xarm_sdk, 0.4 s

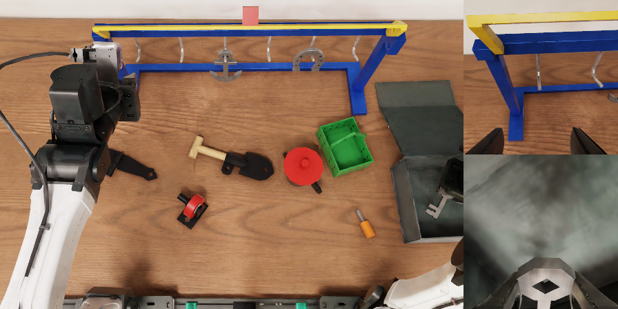R 248 -445 72, 0 0 -100, -48 -88 0, 34. L 404 232 291, 86 -4 -51, -4 -100 1, 45. Camera 42 35 898, 34 -1 -94, 0 -100 0
right.set_servo_cartesian([247.8, -444.8, 71.8, -180.0, -0.2, -28.5])
right.set_gripper_position(304)
left.set_servo_cartesian([403.8, 231.9, 290.5, 179.2, -59.6, -1.5])
left.set_gripper_position(402)

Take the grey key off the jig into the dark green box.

right.set_servo_cartesian([246.5, -443.5, 70.8, -179.9, 0.1, -28.5])
right.set_gripper_position(522)
left.set_gripper_position(408)
